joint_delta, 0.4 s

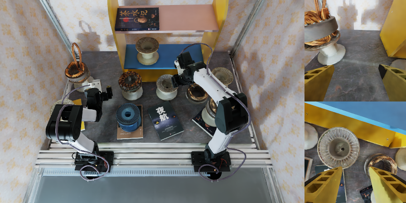R joints 21 99 84 -50 2 4, 386 -157 152, 39 12 -91, 29 -96 0, 56. L joints 0 90 22 46 -11 -4, 388 316 88, 91 15 -38, 16 -99 -1, 93. Camera -177 -13 949, 48 1 -87, 0 -100 -1

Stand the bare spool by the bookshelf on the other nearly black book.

R513523471588521534499
